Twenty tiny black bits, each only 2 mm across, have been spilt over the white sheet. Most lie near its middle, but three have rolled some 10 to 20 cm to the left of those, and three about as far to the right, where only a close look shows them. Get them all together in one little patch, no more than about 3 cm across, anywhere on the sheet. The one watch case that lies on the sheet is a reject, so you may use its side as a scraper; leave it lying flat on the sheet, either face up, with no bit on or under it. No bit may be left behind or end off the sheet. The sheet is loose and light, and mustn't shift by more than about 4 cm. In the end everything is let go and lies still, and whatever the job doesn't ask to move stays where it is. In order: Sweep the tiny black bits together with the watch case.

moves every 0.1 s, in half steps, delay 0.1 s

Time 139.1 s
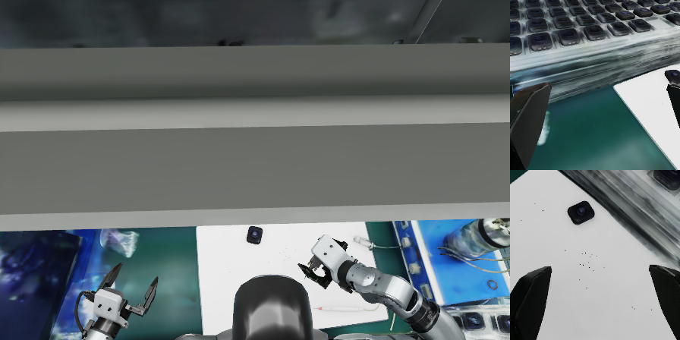C567 R532723296449569552570498571060e588695250 L439715282535525590594499465082e456726219

R459562515487544500500
R459564515487544497500
R461562516489544496500
R464560519491544495500
R465556523493544495500
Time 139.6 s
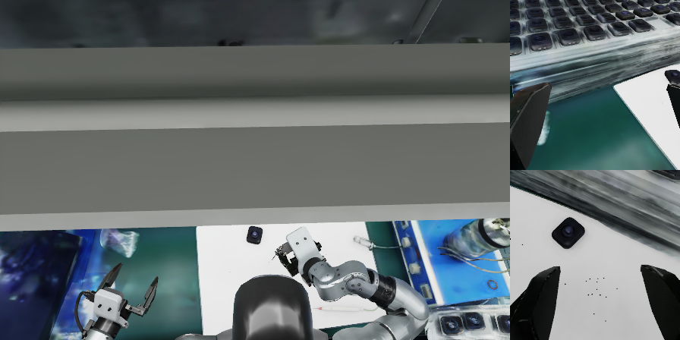C567 R521734301468572562590503544058e577707263 L439715282535525590594499465082e456726219

R464550529498544494500
R463548530501544494500
R464546532501544494500
R462544533501544494500e419528511
R465538530502540496500
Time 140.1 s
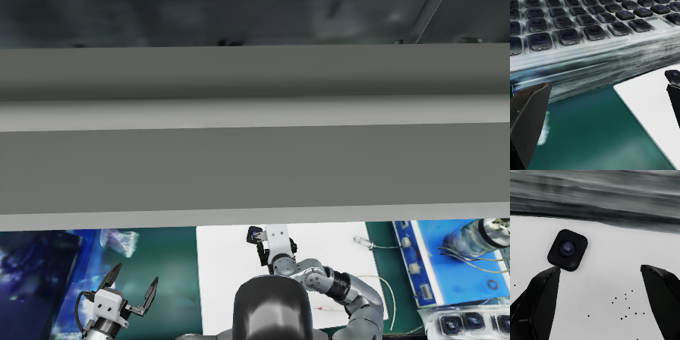C567 R512746309494575566600501507058e559719266 L439715282535525590594499465082e456726219

R469532525502534496500
R472526520503526497500
R480512514503514497500
R483508511504512499500
R478504510506510501500
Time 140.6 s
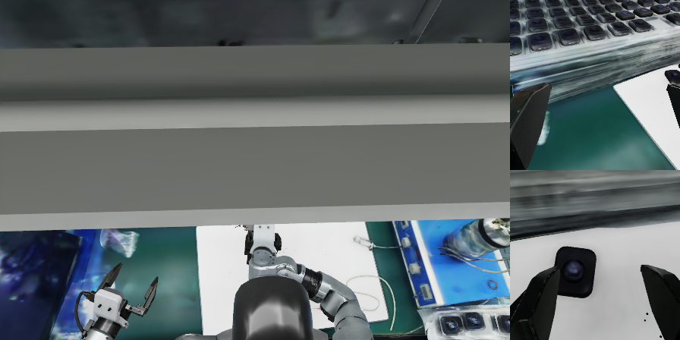C567 R509752312509575565599499488058e548721267 L439715282535525590594499465082e456726219

R475504510504510502500
R478502508504506502500
R479500506504504502500
R477498506504504502500e470504491
R475498507504504502500e467504491
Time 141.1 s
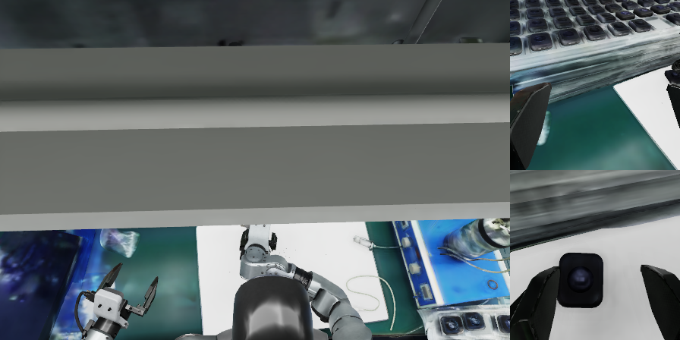C567 R506755314514576564598499479058e543722267 L439715282534525590594499465082e456726219

R478500508506504501500
R487498506
R486494501
R484490500
R483488498503496503500
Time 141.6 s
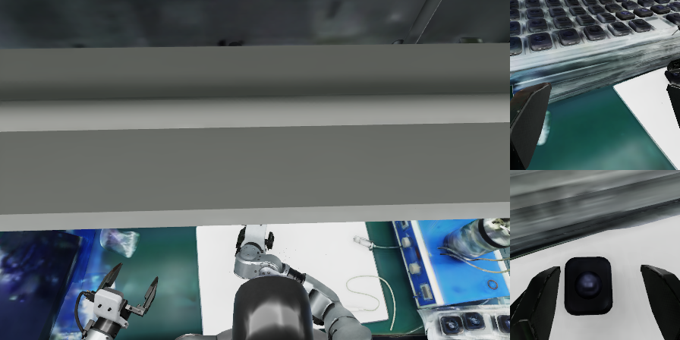C567 R506756315517575564597498476058e540722266 L439715282534525590594499465082e456726219

R483488498503496503500
R487490500
R490492500
R493494501
R496496501
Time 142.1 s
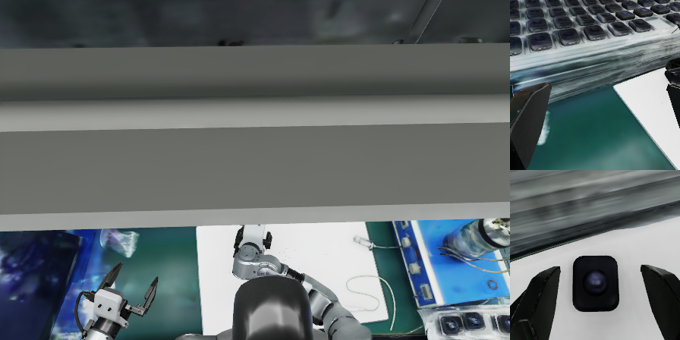C567 R504755315515575565597500477058e539722266 L439715282534525590594499465082e456726219

hold
hold
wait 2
R498520494
R495538491
R499544493
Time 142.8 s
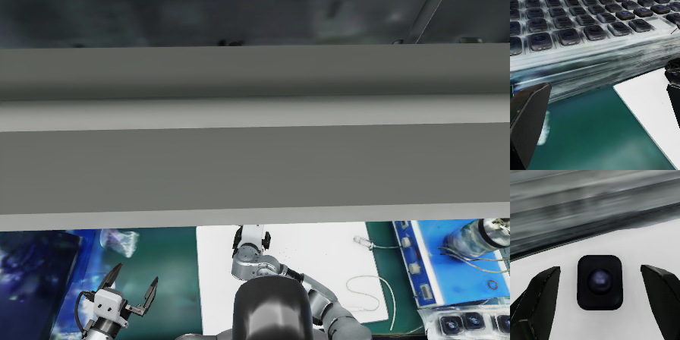C567 R503757314514574565598500478058e539722266 L439715282534525590594499465082e456726219

R505536496
R506522498499502498478
R504512499499502498478
R503496497500496500488
R503484497500490500500e508506494
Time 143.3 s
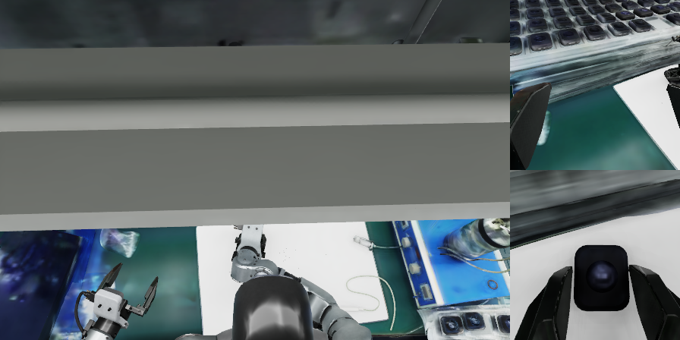C567 R503760314514574566598500480040e540723264 L439715282534525590594499465082e456726219

R500474484498480501500e521510488
R503472475497474500500
R505466471500470500506
R501468466498468501500
R500468462498466501500
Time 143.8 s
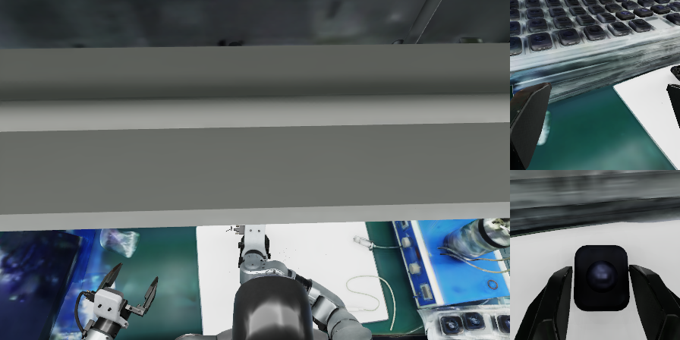C567 R504753310502573568600499498040e544724263 L439715282534525590594499465082e456726219

R499470460497466500500
R499482470496478501500e513506487
R499494483496490501500e500508487
R503502495
R506502501
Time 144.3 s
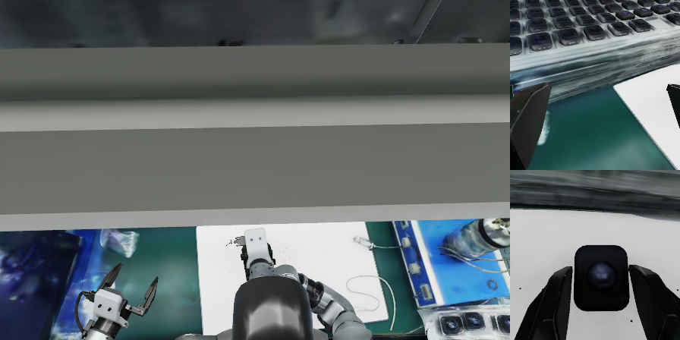C567 R503749305491574567599500514040e548725262 L439715282534525590594499465082e456726219

R504502499
R504504499
R504502499
hold
hold
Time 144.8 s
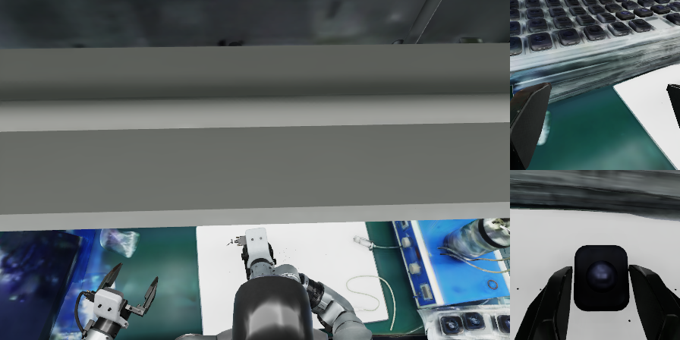C567 R504749305492574566599500513040e548725261 L439715282534525590594499465082e456726219

hold
hold
R476508480500486500500
R453514464500474500500
R453514464500474500500
R450516461500472500500
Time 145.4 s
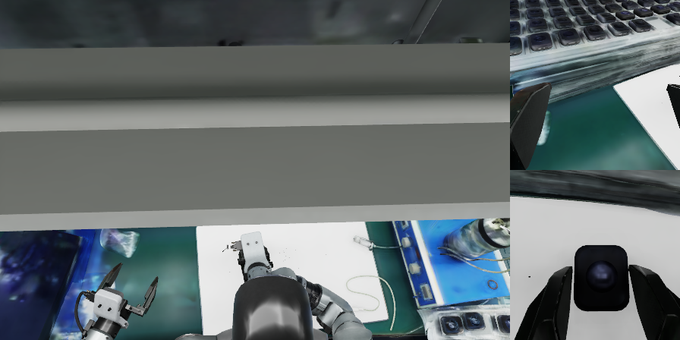C567 R498751301485574565597500522040e547725260 L439715282534525590594499465082e456726219

R446522456499468498500
R453518461500472497500e482508484
R456520461500474497500e481508482
R458520464502474499500
R461520467502476499500
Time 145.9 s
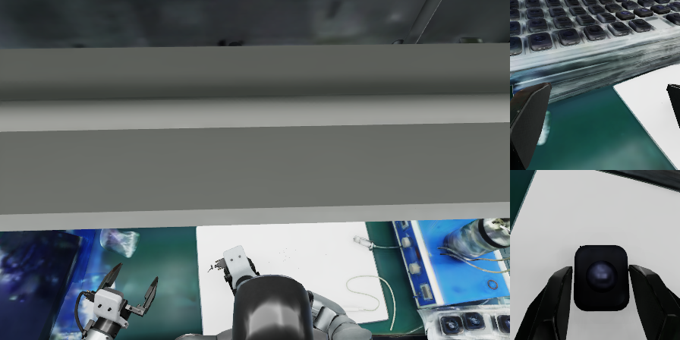C567 R487755292471574560590501543040e544726258 L439715282534525590594499465082e456726219

R470516473500482497500
R471512477502484499500
R475510482502484499500
R476508483500484500500
R480506485500488500500
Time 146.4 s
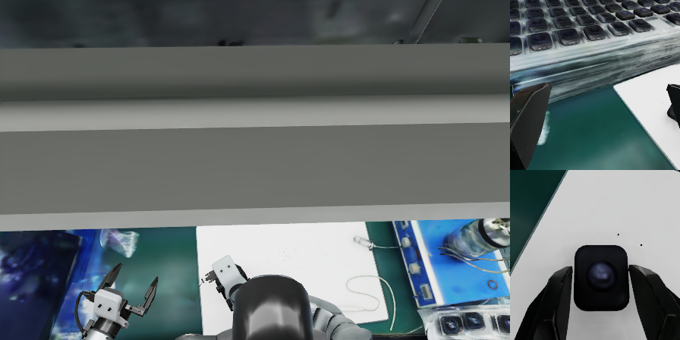C567 R482757288465575556585500553040e542726258 L439715282534525590594499465082e456726219

R483506485500490500500
R484506487502490499500
R484506490502490499500
R484504490500490500500
R487504490500492500500
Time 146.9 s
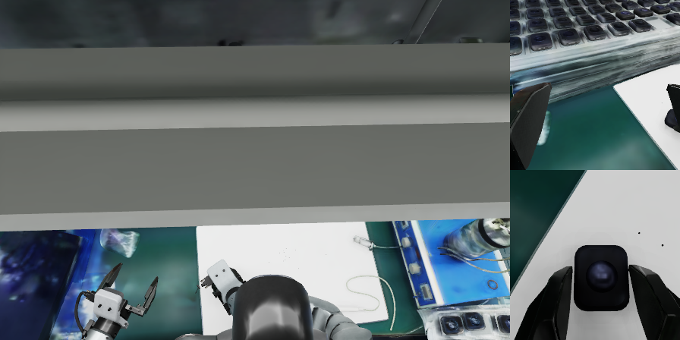C567 R480758285462575554582500558040e541726259 L439715282534525590594499465082e456726219

R492502493
R495502497
R496500498
R496500498
R496500498
hold
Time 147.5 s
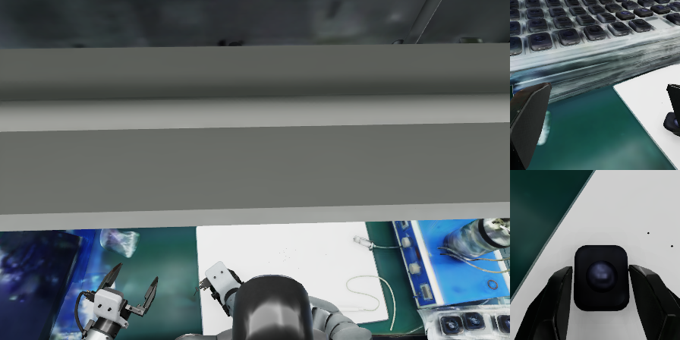C567 R479758285461575553581500559040e541726259 L439715282534525590594499465082e456726219

R498508501
R500516503
R503514503
R505510503
R504508502500500500514
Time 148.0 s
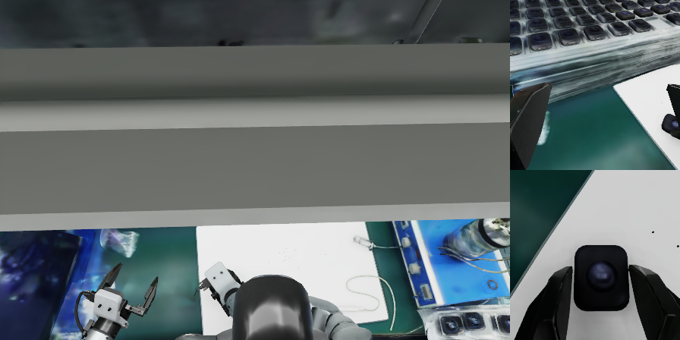C567 R479760285460575553580500560040e541726259 L439715282534525590594499465082e456726219

R503508500500500500505
R505506503
R505502506
R514502512500506500500
R522500518500512500500
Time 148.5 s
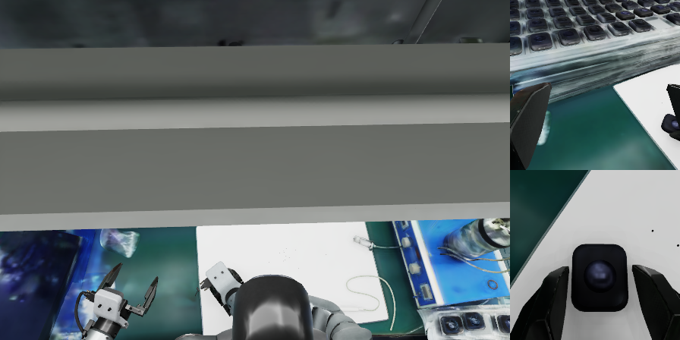C567 R480761286461575554580499559046e543726259 L439715282534525590594499465082e456726219

R532498523498518501500
R536496525500522503500
R540498524500524503500
R539498523500524503500
R542498523498524501500
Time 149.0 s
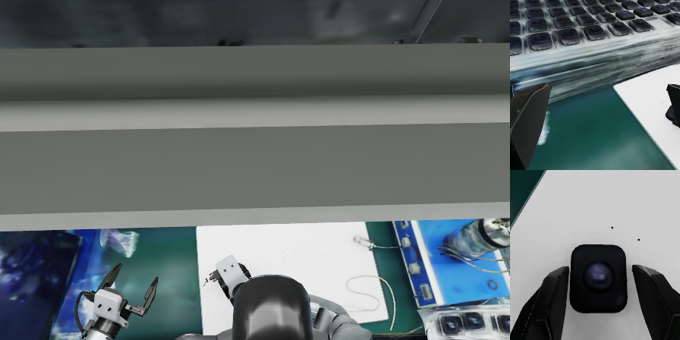C567 R488761291469574559588499547046e546727257 L439715282534525590594499465082e456726219

R543498522498524501500
R545498518498524501500
R544498516498522501500
R545498515500522503500
R544498513500522503500
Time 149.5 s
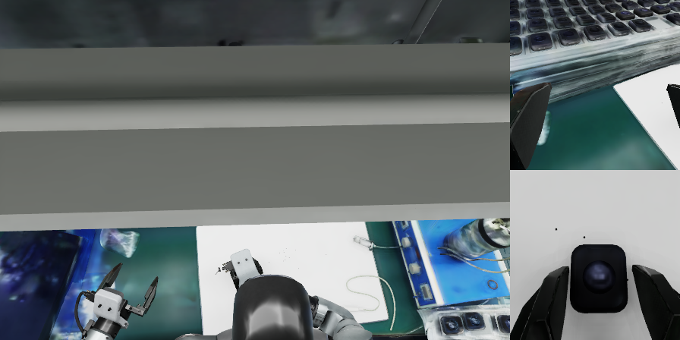C567 R496761295478574563594499534046e550727255 L439715282534525590594499465082e456726219

R546498512501522502500
R546498512500520500500
R547498511500520500500e517504476
R546498509498518501500e516504475
R548498508500516500500
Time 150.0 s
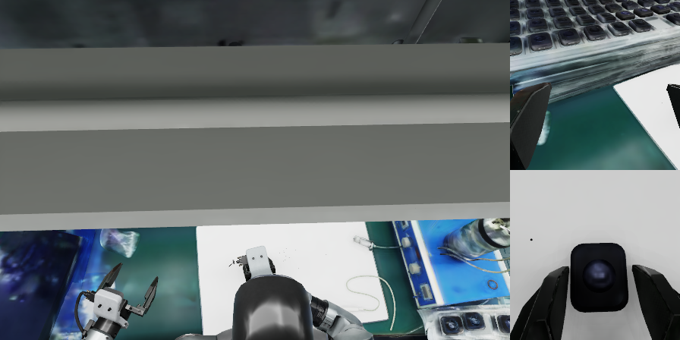C567 R506762296487575565598500519046e554727252 L439715282534525590594499465082e456726219

R547498511503514500500
R548500508500512500500
R546498506501512502500
R545498505500510503500
R545498502500508503500
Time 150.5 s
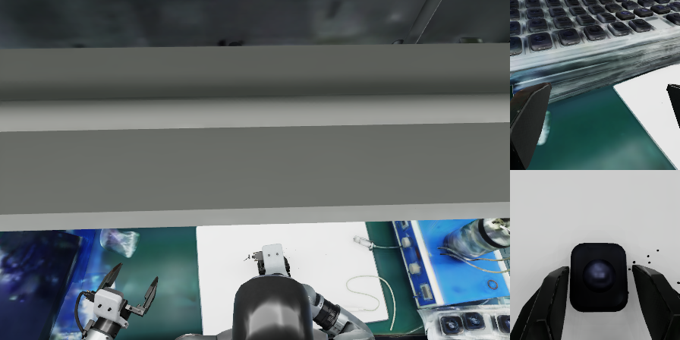C567 R517762298494574567599499510046e560727248 L439715282534525590594499465082e456726219

R540498501
R537498501
R524498498
R516500497
R509500498
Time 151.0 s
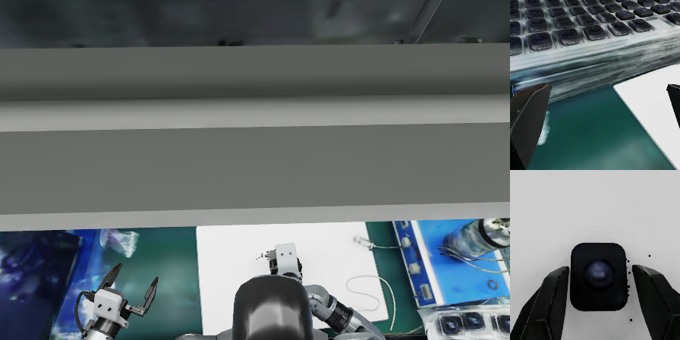C567 R522761298494574567600500509046e564725247 L439715282534525590594499465082e456726219

R510500500
R509500498500502500491
R506500498498502501491
R503490497500496500495
R500480497499490498500
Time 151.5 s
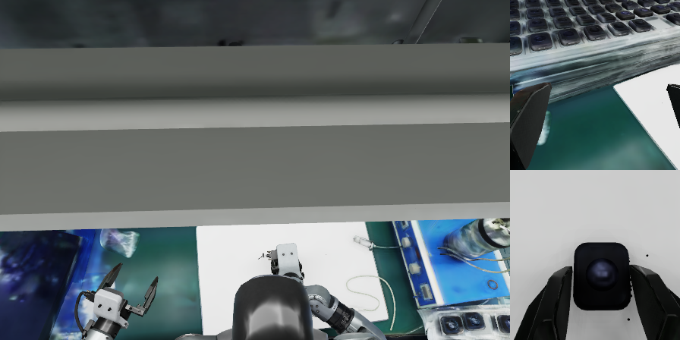C567 R522760298492574567599500511041e566725247 L439715282534525590594499465082e456726219

R490466475499476498500
R482454453500466500500
R477448436500458500506
R472450427498456501500
R480468449497470500500e509496492
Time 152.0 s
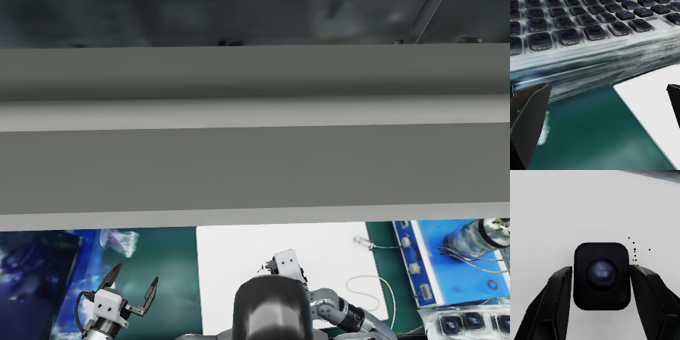C567 R519751290478574564594500533041e570723247 L439715282534525590594499465082e456726219

R490486475497486500500e499502493
R501500492
R506502498
R503502497
R503502497
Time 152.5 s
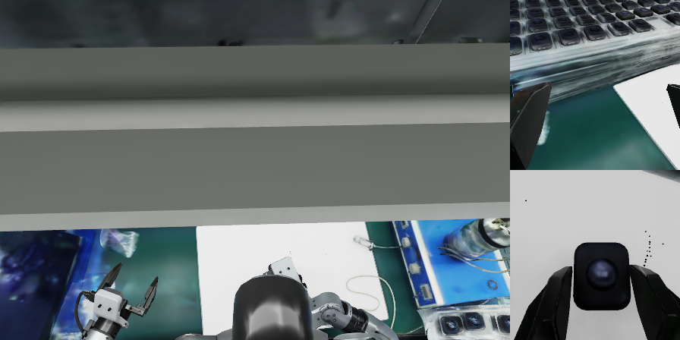C567 R518750287474574562592500539041e570722247 L439715282534525590594499465082e456726219

R503502497
hold
hold
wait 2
R494500502e497502503
R478502510498500504500e487506516
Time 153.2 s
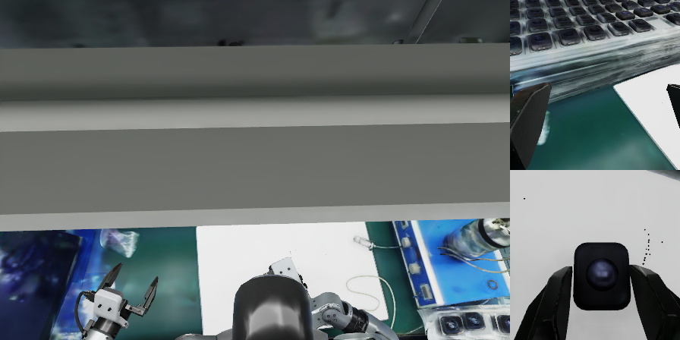C567 R518750287474574562592500539041e569723248 L439715282534525590594499465082e456726219

R455506521496500508500e472508535
R433510528495498509500e456510554
R416510529493496508500e440506566
R405508528493494503500e430498572
R404508524493492498500e424488574
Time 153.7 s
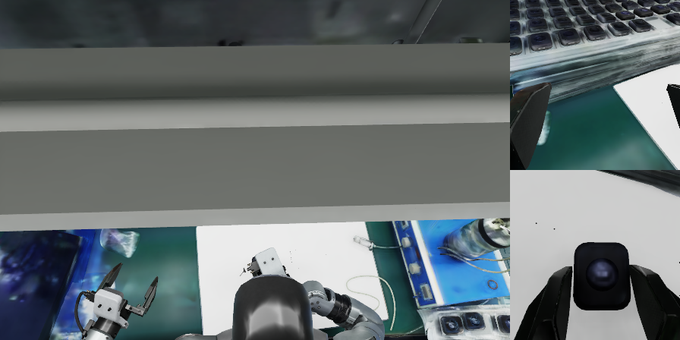C567 R502749293467573560591507542041e560723258 L439715282534525590594499465082e456726219

R407506518495492494500e422480568
R419504514500492490500e426474557
R432500511504494489500e434472546
R450500512504498489500e447474533
R469500509504500492500e465482520
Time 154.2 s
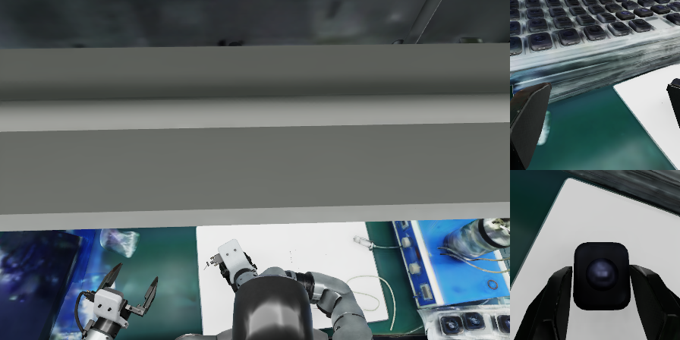C567 R483748296467574558587501549041e545719271 L439715282534525590594499465082e456726219

R488500507e485490510
R497498505
R497496505
R498494507
R495494507
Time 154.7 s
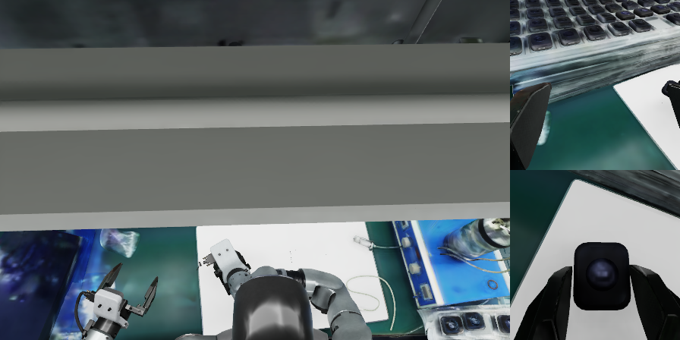C567 R483749296468575558587500549041e542718272 L439715282534525590594499465082e456726219

R496494508
R497496505
R497496503
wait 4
R483520498
R468540495
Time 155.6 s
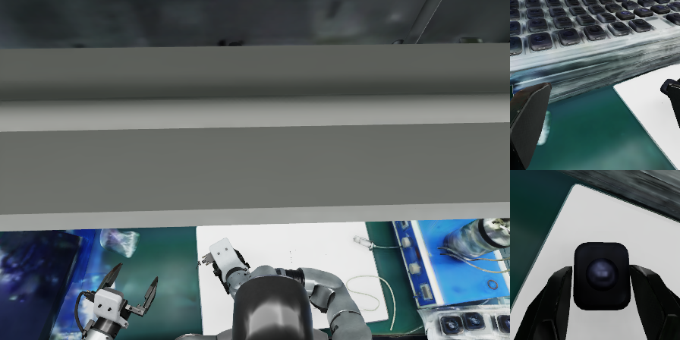C567 R480750297468575558588500548041e540718272 L439715282534525590594499465082e456726219

R461556496
R466562496
R483552498
R498540501
R507524502
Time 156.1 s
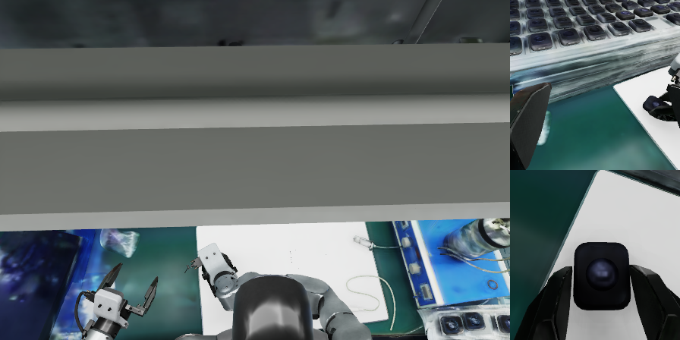C567 R475759296468575559588500548041e535719269 L439715282534525590594499465082e456726219

R504514499
R504508502500498500514
R505506503500498500505
R515504509500504500500
R523502512500510500500
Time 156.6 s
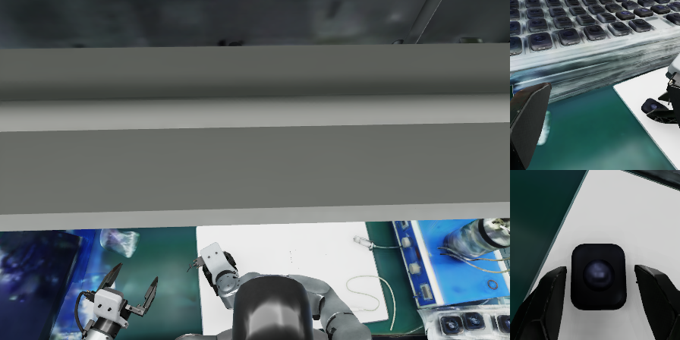C567 R477761298469575559588500547046e537719269 L439715282534525590594499465082e456726219

R533498515500516500500
R540498514500520500500
R543500515498520501500
R544500513498518501500
R543500512498518501500
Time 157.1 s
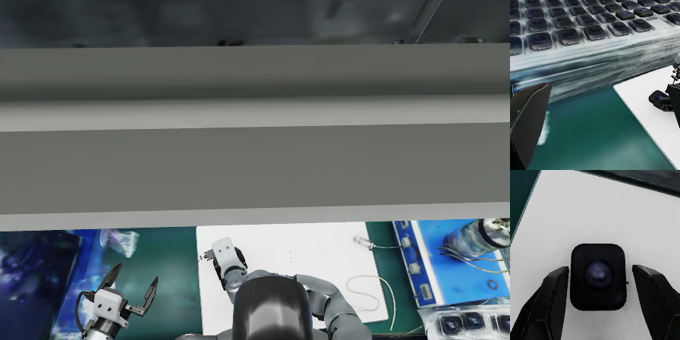C567 R485761302478574563594499535046e541720269 L439715282534525590594499465082e456726219

R543500509500516503500
R542500507500516503500
R545500508500516503500
R541498506498516501500
R543500506498516501500
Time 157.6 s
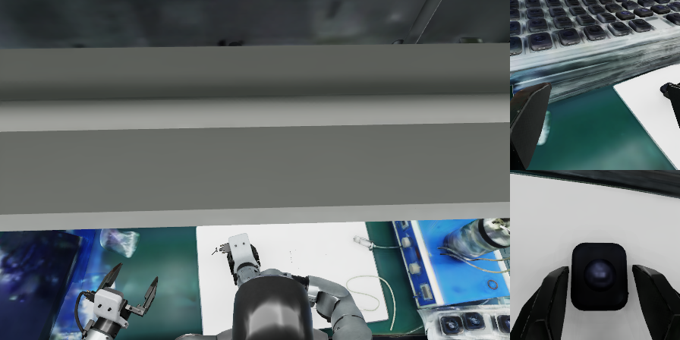C567 R495761304486574566598499522046e547721267 L439715282534525590594499465082e456726219

R544500503498514501500
R547500504500514500500
R545500502500514500500
R544500500500514503500
R546500499500516503500
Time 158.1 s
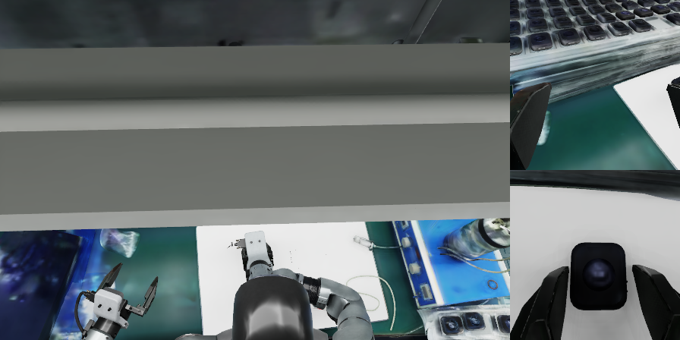C567 R505761306494574567599499511046e553722265 L439715282534525590594499465082e456726219

R544500500500516503500
R546500499500516500500
R546500496500514500500
R547500495498516501500
R546500496500516503500
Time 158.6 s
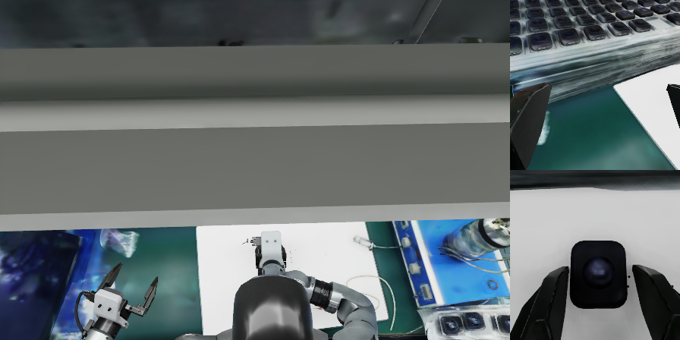C567 R516761306502575567600500497046e560722262 L439715282534525590594499465082e456726219

R546500494498518501500
R546500494500518500500
R542500492500518500500
R540500489500516500500e515506470
R525500490500510500500e510508474
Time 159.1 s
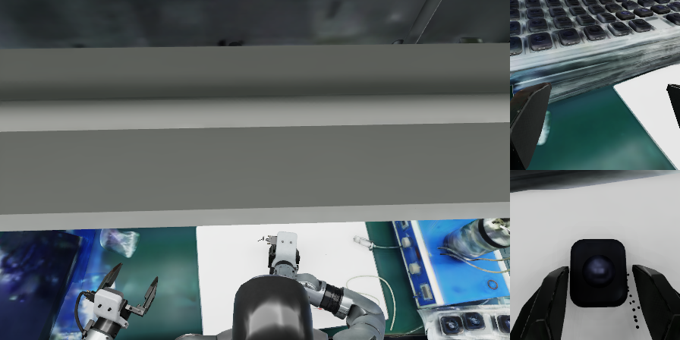C567 R525762304510575565599501484046e563722259 L439715282534525590594499465082e456726219

R518498493
R509498495
R506498495
R505500496502500499490
R505502496502500499490
